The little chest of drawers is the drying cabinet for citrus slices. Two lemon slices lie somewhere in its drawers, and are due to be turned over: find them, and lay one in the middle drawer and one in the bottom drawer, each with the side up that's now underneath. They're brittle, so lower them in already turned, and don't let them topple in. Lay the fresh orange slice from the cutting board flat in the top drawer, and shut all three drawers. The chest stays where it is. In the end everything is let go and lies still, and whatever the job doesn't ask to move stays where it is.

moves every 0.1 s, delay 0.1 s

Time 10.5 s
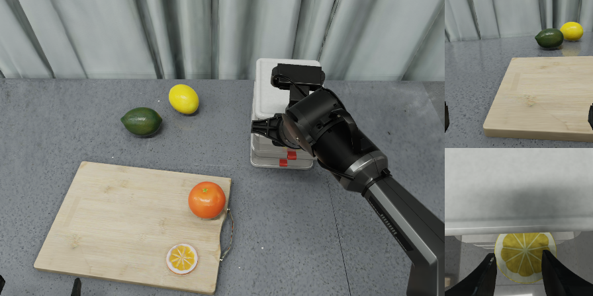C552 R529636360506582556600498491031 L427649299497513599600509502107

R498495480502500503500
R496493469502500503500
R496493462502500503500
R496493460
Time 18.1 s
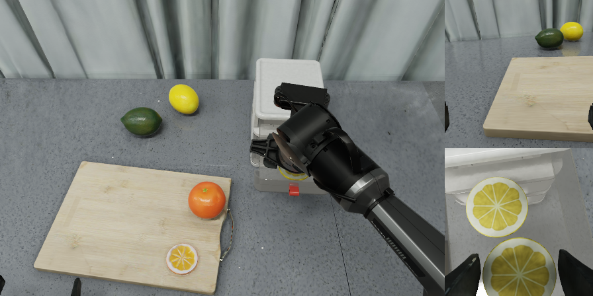C552 R529636346514588546598496479057 L427649299497513599600509502107

R503492500
R502495500
R501497500
hold
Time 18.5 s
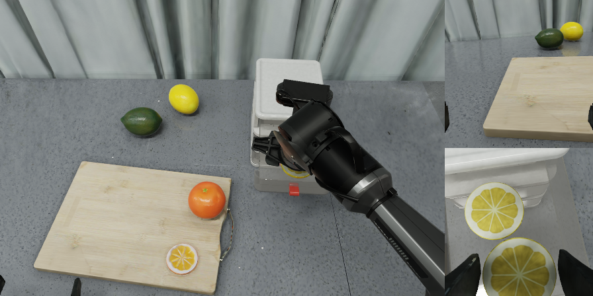C552 R530634346515587547597495478057 L427649299497513599600509502107

hold
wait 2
R500492499502497500500
R500483498504493500500
R498469490507484497500 L503493502501502502460
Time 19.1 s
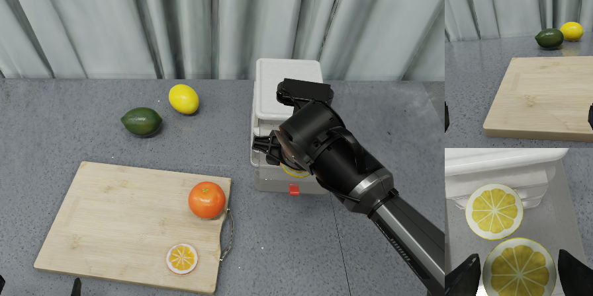C552 R530633345514586549598496479057 L427649299497513599600509502106

R496460482510476494500 L506486505503504504460
R492465473511469491500 L515467511507509509460
R490473467510466489500 L522449515510513512460
R488484469510465487500 L533435519514517515463
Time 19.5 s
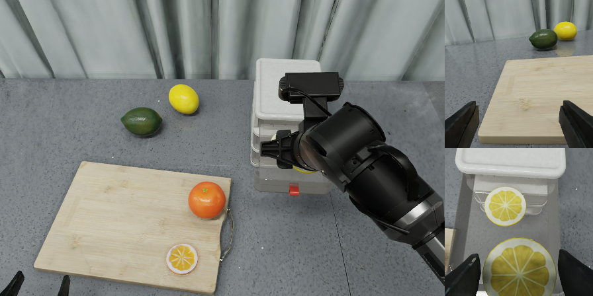C552 R530620338506580559600491503057 L430646301502512599599514497052

R486491472510464487500 L540431521516519515480
R484496476510464487500 L548437521516522514494
R483499479510464487500 L553441520516524513500
R481500480509464488500 L559448516515526511500
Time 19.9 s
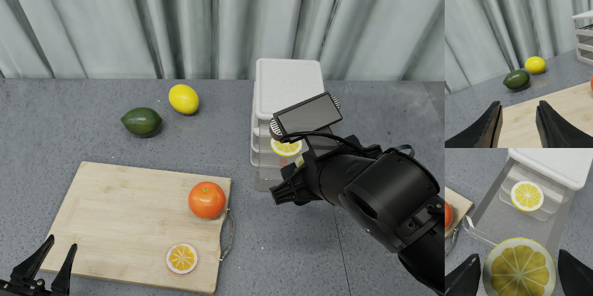C552 R529615327493574567589474538057 L442629307523501597592531478025

R480501480509463488500 L563452513515527510500
R478501480509463489500 L568459508514529508500
R478501480509463489500 L571464503513531507500
R478500480509464489500 L573471497511533505500
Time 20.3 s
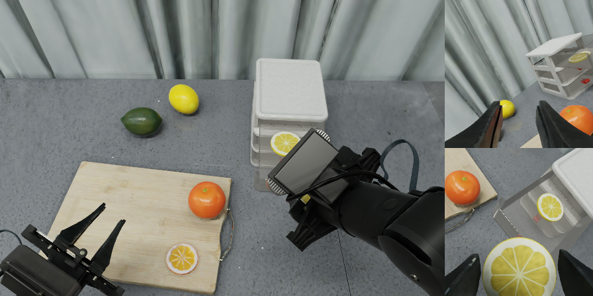C552 R527613319477570568562457566057 L463617311552493585577548457025

R479500480509464490500 L573475492509533503500
R478500481509465491500 L570482485507533502500
R478500481508466491500 L567486481506532501500
R478500485506470493500 L556490481504528500500
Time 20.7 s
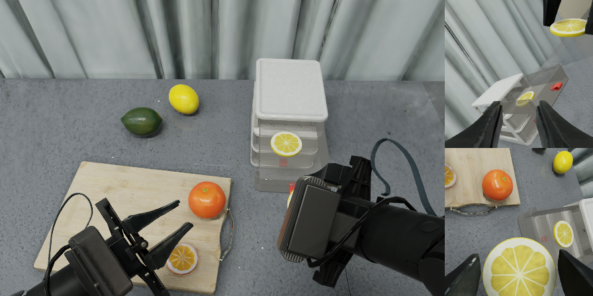C552 R524611310461568562524442578057 L487615309581493559551558436024

R480502487504474495500 L546490482503524499500
R482503492502482498500 L530488487502516497500
R484502496500487500500 L520486492501510496500
R485503501498493502500 L509484497500504495500
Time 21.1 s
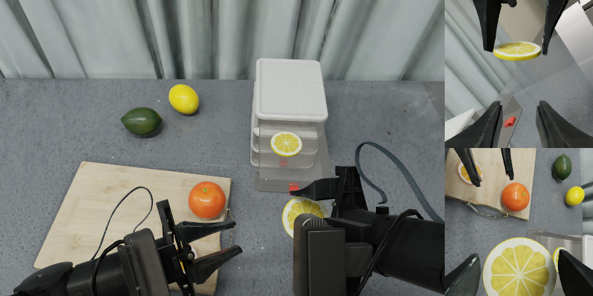C552 R522610305453568556496435576057 L503617303594496533529561426024

R486504503497497504500 L503482501500500495500
R486502505497499505500 L499482502500498495500
R486502506496499506500 L498482503500497495500
R485503506496499506500 L498482504500497495500
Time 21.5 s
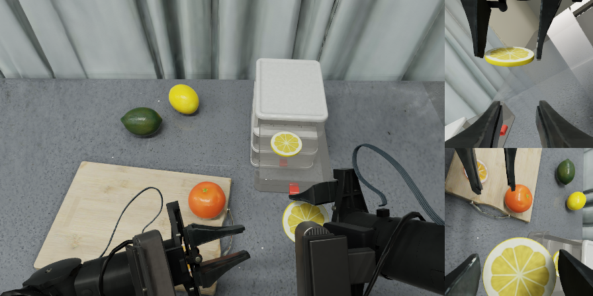C552 R522610305452569555492435575057 L505617301595496530526561425024

R485503506496499505500 L498482504500497495500
R487503506497500504500 L497485504500497496500
R491502505498500503500 L497489503500497497500
R494500503 L497492502
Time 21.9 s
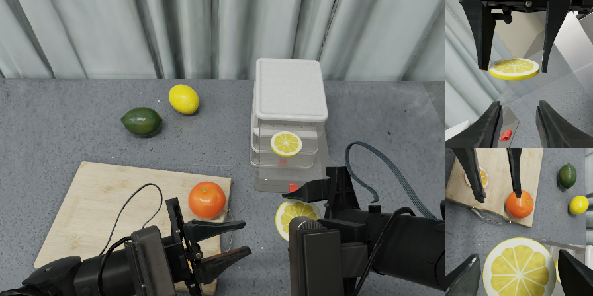C552 R520611306450569553493436577057 L505615302595494531528561425024

R497499501 L498496501
hold
hold
hold
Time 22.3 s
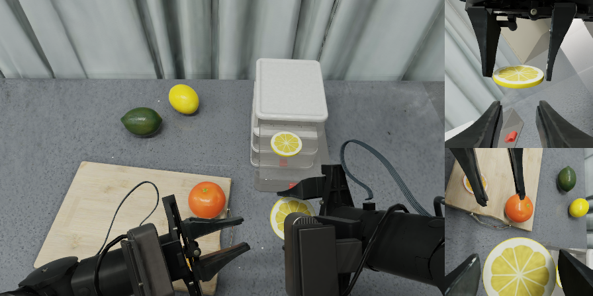C552 R518611306449568552495437577057 L504613302594493532530560426024

hold
L501500500506500502507
L501500500513499504507
L502499500529497509500
L503498500542496513500
L504498500552495517500
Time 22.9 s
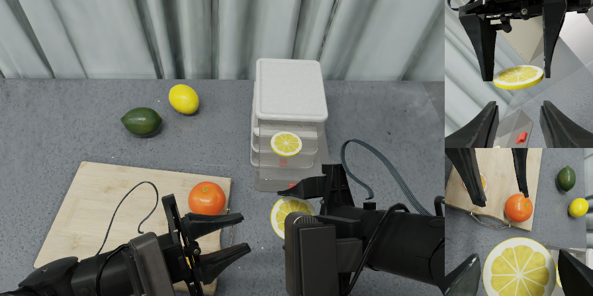C552 R519611306449568552495437577057 L504613302594491532527575440030

L505499500555494519500
L506500501557493519500
L506501502557493519500
L506501502556494519500
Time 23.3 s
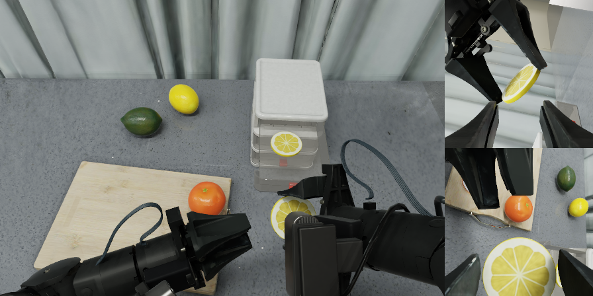C552 R519611306449568552495437577057 L505611301595489531512599498031

L506502502554494519500
L505503502541495515500
L504504502530497511500
L503504502515499506500
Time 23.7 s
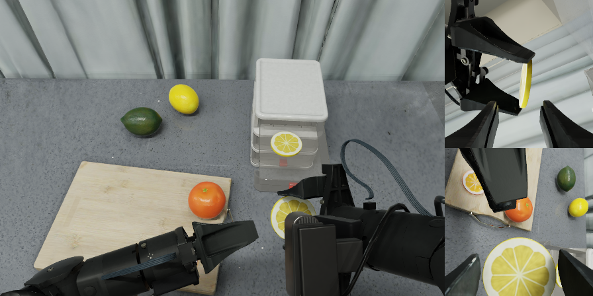C552 R519611306449568552495437577057 L507610301595488529494585553031

L503504502506500503500
L503504502
L502504501
L502504501
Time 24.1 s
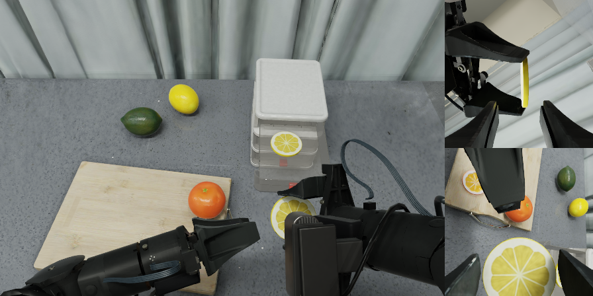C552 R519611306449568552495437577057 L507610301595488529491579561031

L502504501
L502504501
L501502500
hold
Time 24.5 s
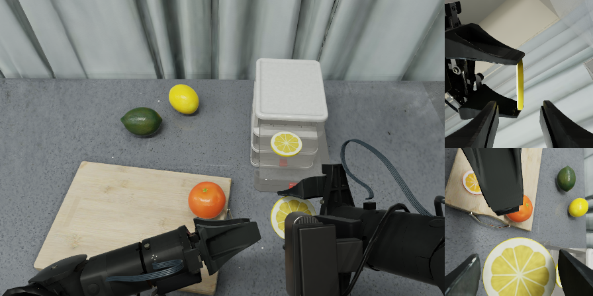C552 R519611306449568552495437577057 L507611302595489529491579560031

hold
L505499501
L509499502
L516498504
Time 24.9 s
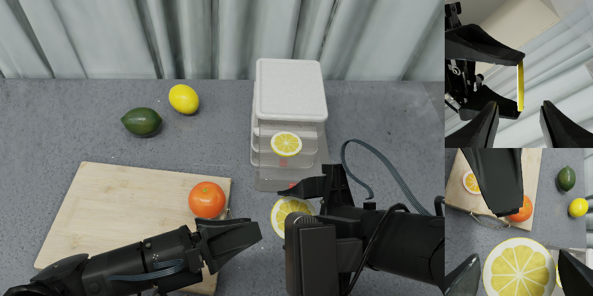C552 R519611306449568552495437577057 L508611302595489528491579561031

L520497507
L517498508
L512499507
L506500504
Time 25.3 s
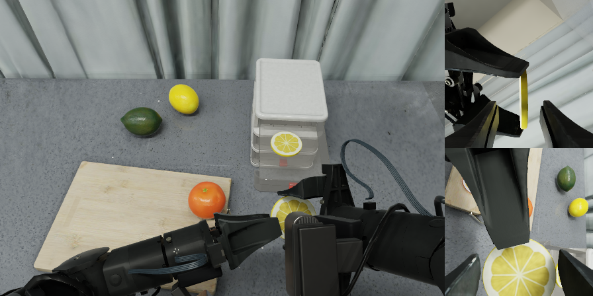C552 R519611306449568552495437577057 L514610303596489527492579561031

L502499501
hold
hold
L500498500500499500495
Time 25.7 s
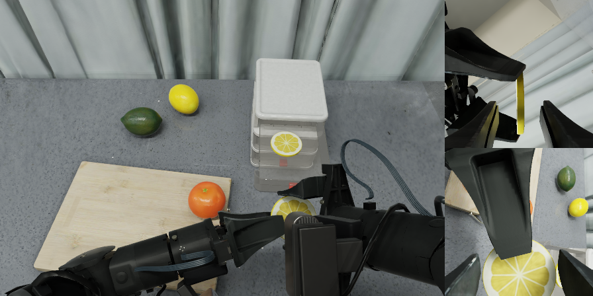C552 R519611306449568552495437577057 L515611304596489527491579561031

L500499500500499500495
L500498500500499500492
L499498499500500500492
L499498499501500500492
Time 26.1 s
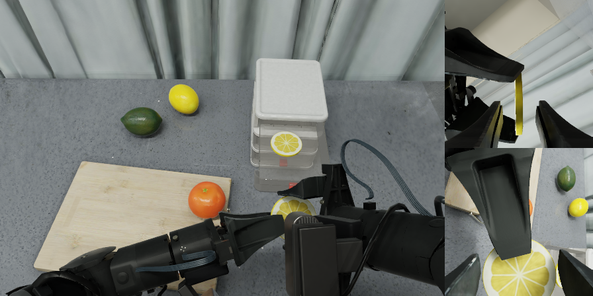C552 R519611306449568552495437577057 L515611304595490528490579560022

L499498499501500499492
L499498499501500499492
L499498499501500499493
L500498498500500500495
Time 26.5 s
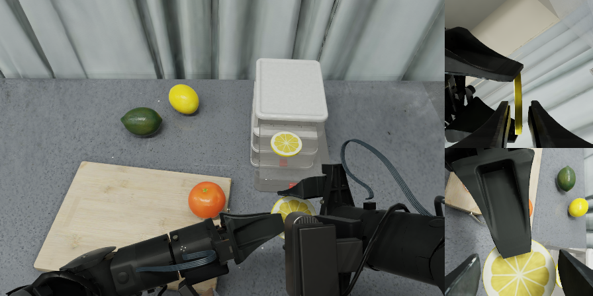C552 R519611306449568552495437577057 L515611304595490529490579561011

L500498498500500500495
L500499499500500500495
L500500499500500500495
L500499499500500500495
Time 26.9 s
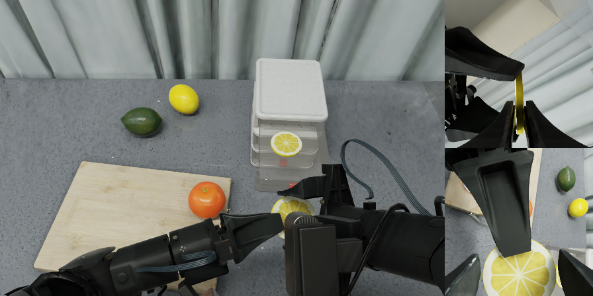C552 R518611306449568552495437577057 L515611304595490529490579561005

L500500499500500500495
L500500499500501500506
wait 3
R500501500500500500523
R500500500500500500523
R500500500500500500514
hold
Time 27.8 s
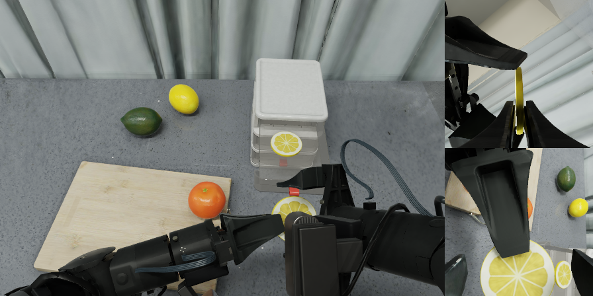C552 R518611306449568552495437577078 L515611304596490528491579560005

hold
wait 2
L492501499
L484502496
R504495495 L469500497495497496500
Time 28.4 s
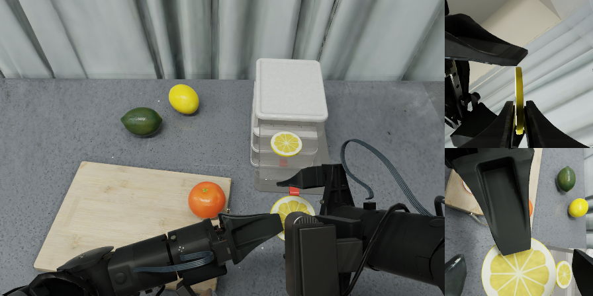C552 R518611306449568552495437577079 L514610304595489528491579561005

R509489491 L458498499489495494500
R513493492497511505500 L456491510480491488500
R516498494495522511500 L459486519474489485500
R513510501492533516500 L462484523471488481500
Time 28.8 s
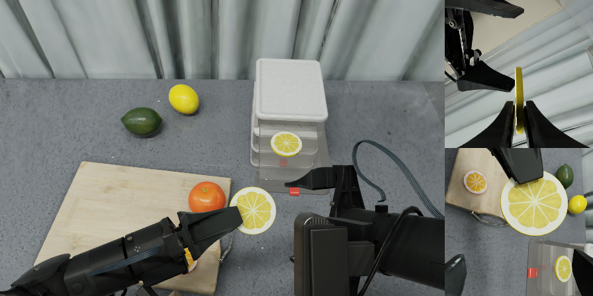C552 R521609304450568554501438579079 L501606305592484536495586551005

R509519509491538519500 L461486526470487479500
R507522514491541520500 L459488526470487477500
R507522515492542521500 L457489526469487476500
R507522518493542521495 L456489524470488474500
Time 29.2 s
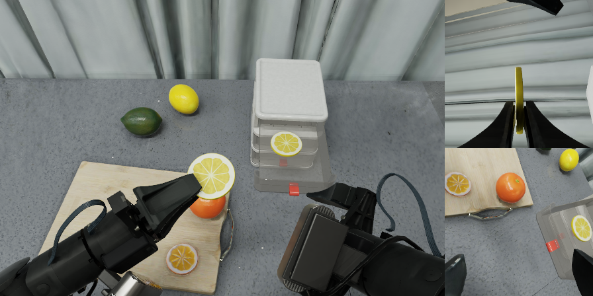C552 R524616304462567564545452576079 L488597311582476552512596526005

R506523521493542520495 L455490522471488472500
R505527527493542518492 L455491519473489470500
R505529531493542517492 L455492517474490469500
R507531533493541515492 L455494514476492468500
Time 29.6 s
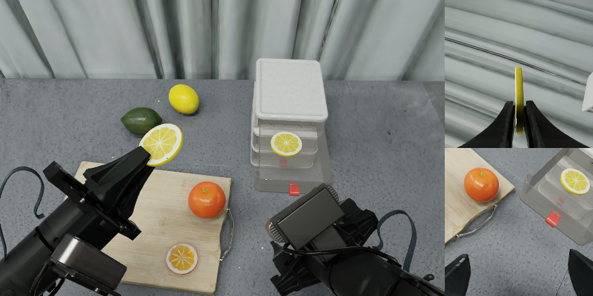C552 R524625309479567571585476548071 L474590315566469568540592503005

R508530533493541514492 L455495512477493468500
R510524530495536511492 L456496509479494467500
R512517527497531508492 L457497507480494466500
R513509521499522504492 L458499505482495465500
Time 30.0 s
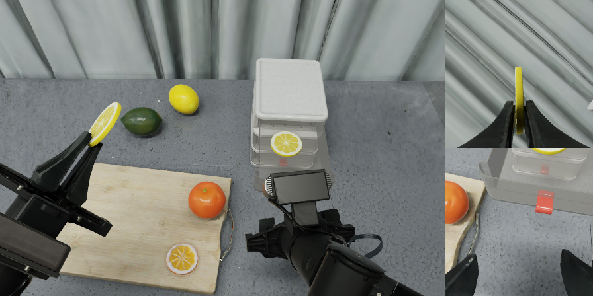C552 R523637317495574567600499508059 L460583316548462579571570491005

R513503516501516500492 L459500504483496465500
R513498510502509497492 L465504505485497470500
R513495506503505495492 L470506506487497474500
R514494505504503494492 L478509508489498482500
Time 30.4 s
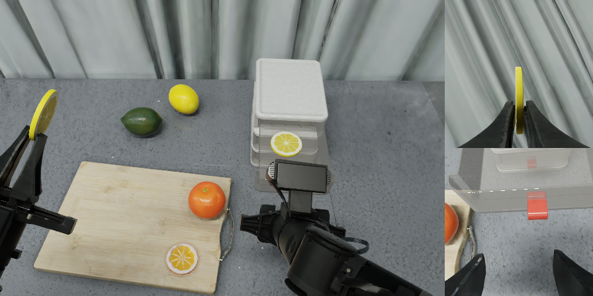C552 R522640321500576565600506493047 L447578313531457585592538486005

R514493504504502494492 L484511510491498488500
R514493504504502493495 L491512511492498494500
R514493504504502493500 L496513512493498499500
R512494503503501494500 L497515514493498501500
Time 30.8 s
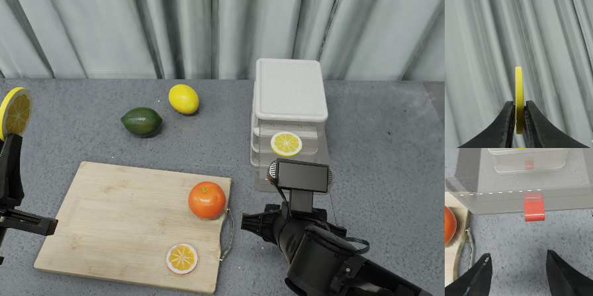C552 R523640321502575566600505491038 L443576311524455586596523485005

R508495502502501496500 L498514513494498502500
R505496501 L499513513494498502500
R503497501 L499513513494498502500
R501497500 L499512512495499502500
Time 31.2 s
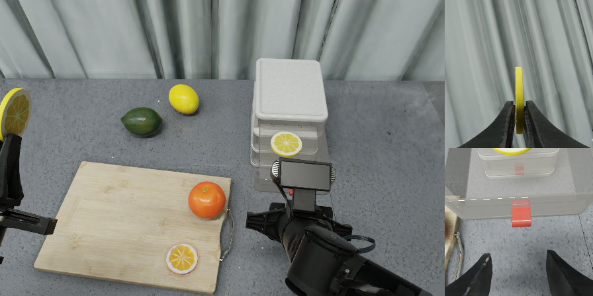C552 R526639322506574567600501490038 L443577312523457587596522486005

R500498500 L499509510496499501500
L500506506
L500503503
L500502501
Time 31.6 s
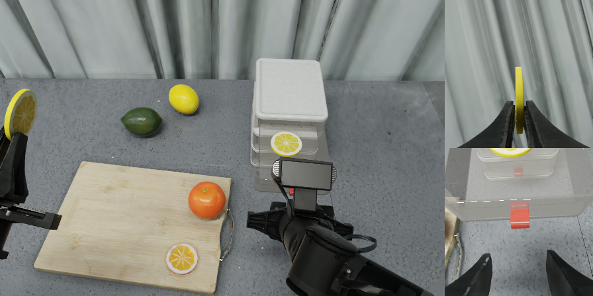C552 R526639322506574567600501490038 L442579314522460589596523486005

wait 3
R500500503
R500501506
R500502515
R500503521
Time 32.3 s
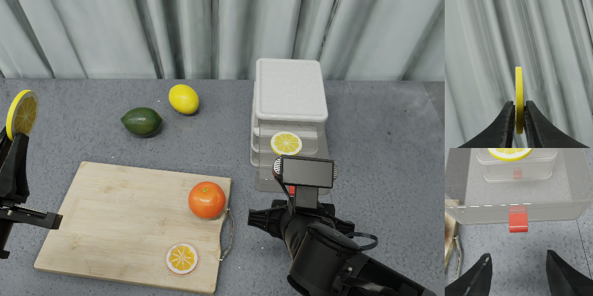C552 R526638323506574567599501490038 L442580314522461589596523486005

R498505527
R496507528
R496506537
R497504545
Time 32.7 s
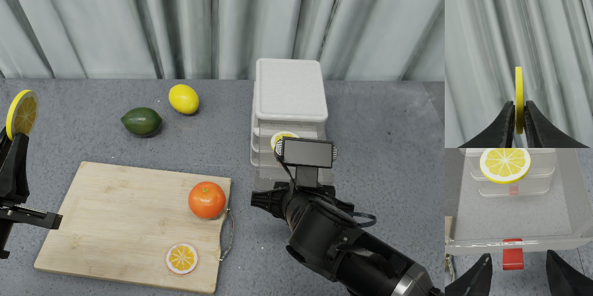C552 R528638332508573567599499489038 L442580314522461589596523486005

R497502551
R497500552500498502500
R497499550501498503500
R496498548501498503500
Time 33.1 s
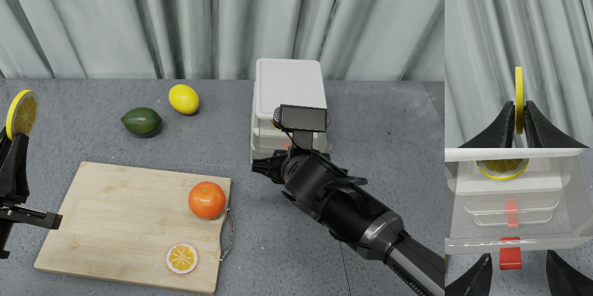C552 R530639348509574566599498489038 L442580314522461589596523486005

R495497537501498504500
R494496526501498504500
R494494517502498505500
R494493512502498505500
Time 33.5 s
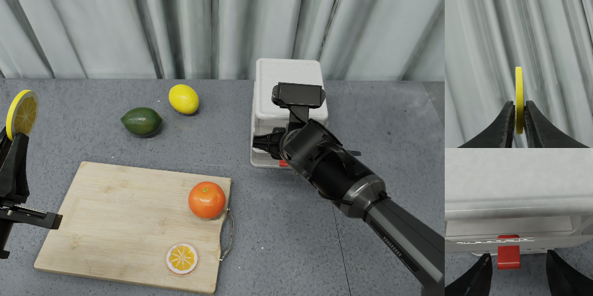C552 R530641360510575565599497489038 L442580314522461589596523486005

R494493509502498505500
R494492507503499505500
R494492504503499505500
R494491502503499505500
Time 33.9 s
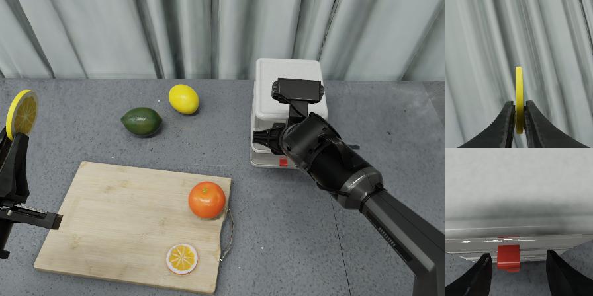C552 R531641362509576565599497490038 L442580314522461589596523486005

R494491502503499505500
R494491502503499505500
R494491502503499505500
R494491502503499505500
R495492501502499504500
R497493501502499503500
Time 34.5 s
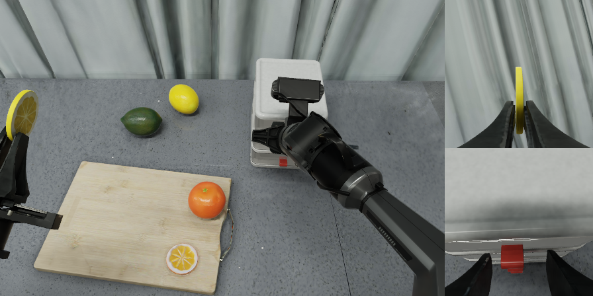C552 R530641363507575565600499490038 L442580314522461589596523486005

R498494500
R499495500
R500498500
hold
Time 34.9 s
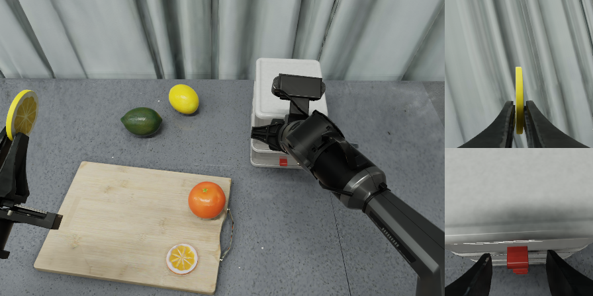C552 R529639363505574567600502491038 L442580314522461589596523486005

R500501493
R500501487
R499508474
R497516465500501499500
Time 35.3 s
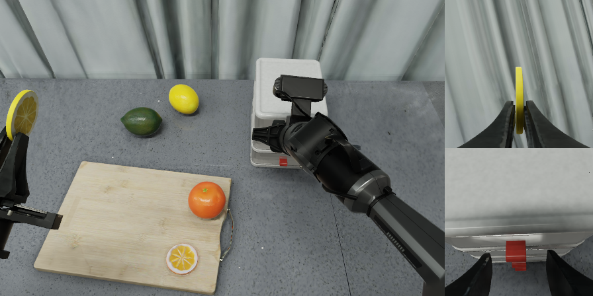C552 R529638360505574567600502491038 L442580314522461589596523486005

R497526473501501499500
R497533485502501499500
R499530494
R500524497501500498500
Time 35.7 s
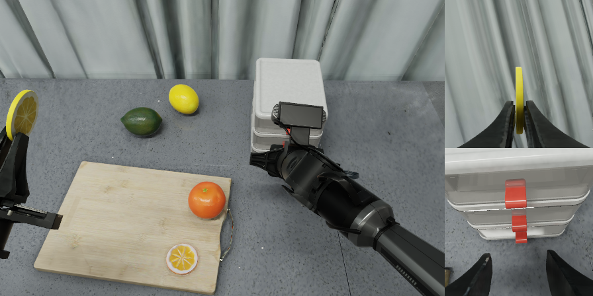C552 R528644353504572569600503491038 L442580314522461589596523486005

R500515498
R501511498
R501510498499501497500
R502510497498501497500
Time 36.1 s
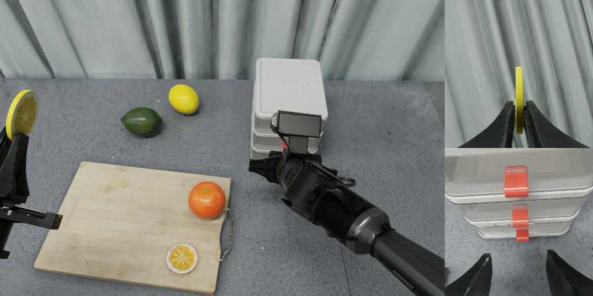C552 R528647353504570571600503491038 L442580314522461589596523486005

R502510497498501497500
R502509498498501498500
R503507499498501498500
R503506499
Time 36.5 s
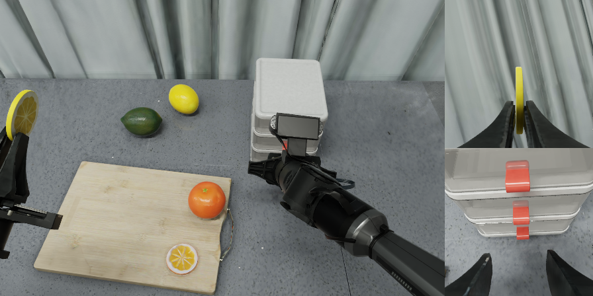C552 R528648352504571571600503491038 L442580314522461589596523486005

R502504499
R502503499
hold
hold
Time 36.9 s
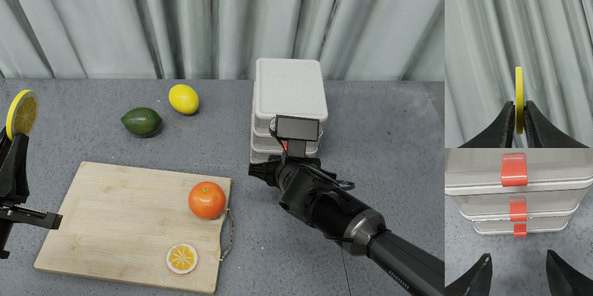C552 R528649352505571570600502491038 L442580314522461589596523486005

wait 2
R500502505498500500500
R501504509496499500500
R501505517495499500500
R502504523494499501500
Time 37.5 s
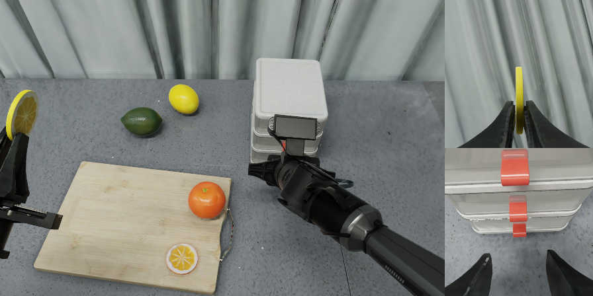C552 R528651354506573568600500491038 L442580314522461589596523486005

R501501521496499502500
R500498517
R499495512
R499494509
